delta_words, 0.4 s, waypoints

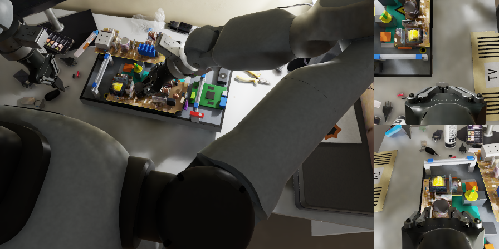R -147 769 453, -65 76 7, 22 9 97, 34. L -361 714 420, 15 99 -4, -22 0 -98, 0. Camera 865, 0 92 40, 100 0 0

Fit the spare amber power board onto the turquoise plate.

R right 4 down 1 away 10 tipaway 0 close 34 L tipaway 0
